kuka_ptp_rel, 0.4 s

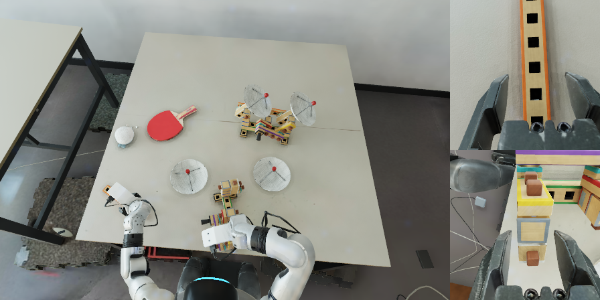R joints -132 -42 109 -22 73 50 44, 217 -54 157, 0 -2 -100, 97 26 0, 41. L joints -34 43 -2 28 -81 30 67, 340 382 47, 33 61 -72, 88 -48 0, 57. Camera 65 -12 1050, 47 2 -88, 6 -100 1

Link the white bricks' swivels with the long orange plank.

R: GRIP(41.1)
L: PTP_REL {A1 -2.82, A2 -0.83, A3 -2.04, A4 8.82, A5 3.34, A6 -2.24, A7 -6.29}
L: GRIP(57.9)
